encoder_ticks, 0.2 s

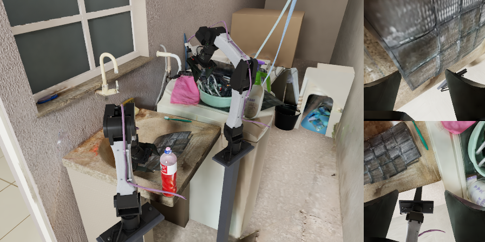R joints -12 86 112 -88 -6 -10, 272 -355 315, 48 0 -88, 0 -100 -1, 87. L joints -37 100 44 -7 22 -65, 213 33 7, 10 -55 -83, 35 -76 54, 82. Camera -551 606 795, 61 -61 -51, -71 -71 0
1915,3023,3318,1046,1980,1932,87,1627,3189,2547,1963,2300,1311,82

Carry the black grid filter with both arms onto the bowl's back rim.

1915,3023,3318,1046,1980,1932,87,1633,3170,2561,1973,2309,1315,82
